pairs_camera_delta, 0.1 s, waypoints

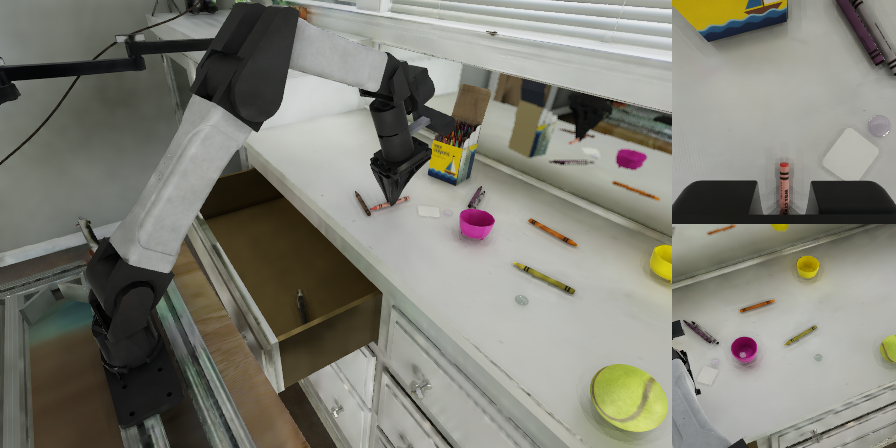R 108 -49 760, 32 67 67, 48 50 -72, 5. Camera 400, 0 -83 -56

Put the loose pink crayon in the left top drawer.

position x=+0 y=-38 z=-26 rotation rx=-0.6 ry=+0.1 rz=+0.2 grip=-5
